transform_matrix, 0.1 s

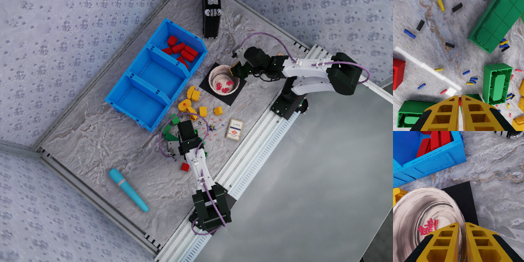R 274 -238 65, 67 18 -72, -6 -95 -30, 6. L 209 155 49, 12 -9 -99, 67 -73 15, 2. Camera 87 285 1290, 11 -16 -98, -79 -61 1
right matrix: 0.736 -0.063 0.674 0.274 -0.249 -0.951 0.183 -0.238 0.630 -0.302 -0.716 0.065; gripper: 0.006
left matrix: 0.731 0.671 0.123 0.209 0.681 -0.726 -0.094 0.155 0.026 0.153 -0.988 0.049; gripper: 0.002

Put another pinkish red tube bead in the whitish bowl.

right matrix: 0.736 -0.062 0.674 0.274 -0.249 -0.951 0.184 -0.238 0.629 -0.303 -0.715 0.065; gripper: 0.002
left matrix: 0.757 0.619 0.212 0.211 0.652 -0.739 -0.171 0.141 0.051 0.267 -0.962 0.082; gripper: 0.000
